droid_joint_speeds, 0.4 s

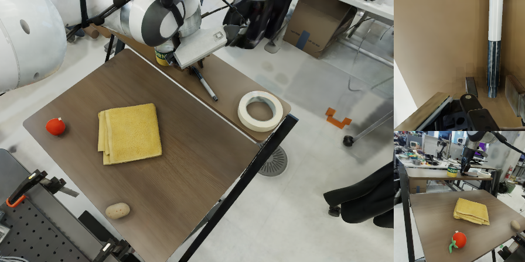R joints 3 70 2 -47 -7 127 -62, 835 48 144, 17 -6 -98, -92 34 -18, 33. Camera 460 -276 710, 35 29 -89, 65 -76 0

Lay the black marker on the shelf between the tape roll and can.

[0.05, -0.58, -0.02, -0.77, 0.00, 0.17, 0.17, 0.55]
